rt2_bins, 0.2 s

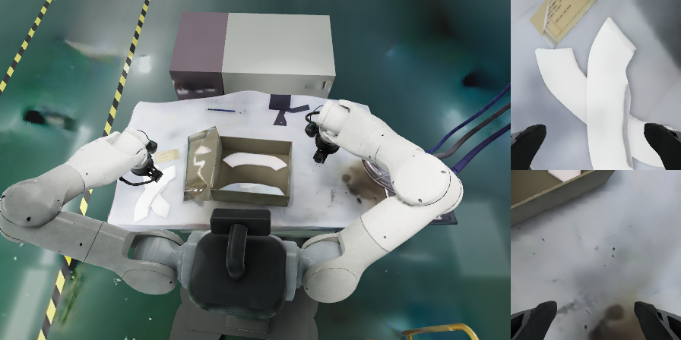R 421 -259 201, 14 -3 -99, 87 -47 13, 59. L 359 373 126, 15 8 -99, -47 -87 -14, 74. Camera -142 -38 1150, 46 2 -89, 4 -100 0

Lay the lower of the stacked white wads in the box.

0 128 128 128 128 128 128 72 128 128 124 126 127 136 26
